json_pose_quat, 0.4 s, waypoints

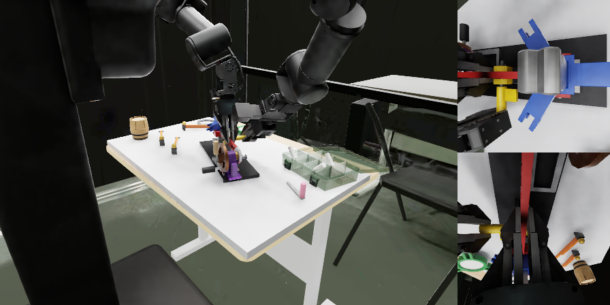R 345 -34 70, 2 73 -69, 27 66 70, 14. L 275 -30 80, -11 -24 -97, 93 -38 -1, 10. Camera -279 -695 402, 59 71 -40, 77 -64 0
{"right": {"position": [0.345, -0.034, 0.070], "rotation": [0.046, -0.126, -0.909, -0.393], "gripper": 0.014}, "left": {"position": [0.275, -0.030, 0.080], "rotation": [0.069, 0.823, 0.554, -0.111], "gripper": 0.010}}

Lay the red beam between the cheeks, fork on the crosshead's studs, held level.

{"right": {"position": [0.342, -0.033, 0.070], "rotation": [0.049, -0.125, -0.909, -0.394], "gripper": 0.000}, "left": {"position": [0.274, -0.030, 0.079], "gripper": 0.000}}
